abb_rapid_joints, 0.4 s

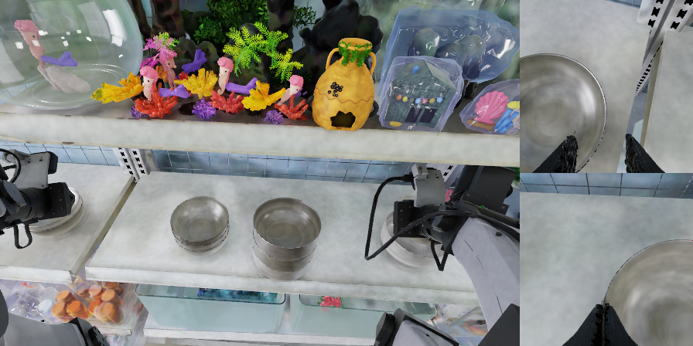R joints -35 53 28 -23 -23 -23, 255 -329 115, 73 -4 -68, -6 -100 0, 4. L joints 38 77 41 -11 20 19, 314 398 115, 71 12 -69, 17 -98 1, 34. Camera -83 -4 555, 73 -5 -68, -5 -100 2
T_ROB_R: MoveAbsJ [-34.7,53.3,28.4,-22.7,-22.9,-23.0], vmax, fine, tool0;
T_ROB_R: g_MoveTo 4.0;
T_ROB_L: MoveAbsJ [37.7,76.8,40.9,-11.3,19.7,19.2], vmax, fine, tool0;
T_ROB_L: g_MoveTo 33.8;

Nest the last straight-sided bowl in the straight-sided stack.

T_ROB_R: MoveAbsJ [-32.6,44.9,24.8,-21.2,-22.6,-26.0], vmax, fine, tool0;
T_ROB_R: g_MoveTo 0.0;
T_ROB_L: MoveAbsJ [35.2,83.7,42.8,-5.4,17.9,17.6], vmax, fine, tool0;
T_ROB_L: g_MoveTo 34.2;
